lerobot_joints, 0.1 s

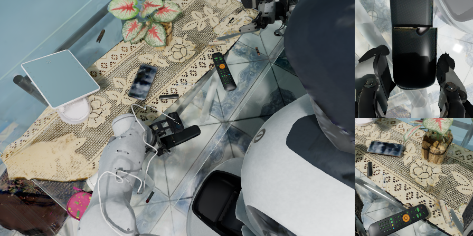R joints -111 -61 146 -121 -18 -44 54, 354 -431 283, 88 39 -29, 41 -91 2, 120. L joints 1 -73 26 -73 50 -50 -11, 376 19 23, -21 -33 -92, -84 54 0, 54. Camera 182 228 947, 21 -32 -92, -85 -53 0
{"right_j1.pos": -111.0, "right_j2.pos": -60.9, "right_j3.pos": 146.1, "right_j4.pos": -120.5, "right_j5.pos": -18.4, "right_j6.pos": -43.6, "right_j7.pos": 54.2, "right_grip.pos": 100, "left_j1.pos": 0.9, "left_j2.pos": -73.2, "left_j3.pos": 26.1, "left_j4.pos": -73.4, "left_j5.pos": 49.6, "left_j6.pos": -49.8, "left_j7.pos": -10.9, "left_grip.pos": 45}

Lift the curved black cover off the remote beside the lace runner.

{"right_j1.pos": -112.4, "right_j2.pos": -60.8, "right_j3.pos": 141.6, "right_j4.pos": -125.4, "right_j5.pos": -20.6, "right_j6.pos": -40.7, "right_j7.pos": 56.7, "right_grip.pos": 100, "left_j1.pos": -3.3, "left_j2.pos": -68.3, "left_j3.pos": 28.2, "left_j4.pos": -79.6, "left_j5.pos": 43.3, "left_j6.pos": -46.9, "left_j7.pos": -13.8, "left_grip.pos": 38}
